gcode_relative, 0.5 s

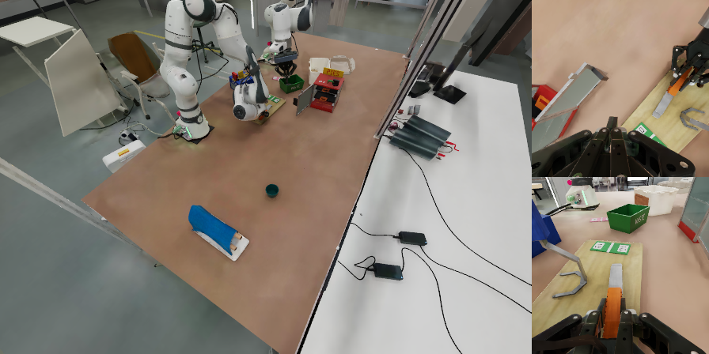R 283 -194 41, -9 82 -57, 99 10 -1, 24. L 369 -56 213, 17 -4 -98, -81 -57 -12, 1. Camera 882 -1151 891, -31 49 -81, 86 51 -2

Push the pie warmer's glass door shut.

T1 G91 G1 X0.3 Y-0.5 Z0.1 A0.0 B0.0 C0.0 S0.0
T2 G91 G1 X37.7 Y16.6 Z-1.4 A-0.2 B-2.4 C-15.0 S0.9
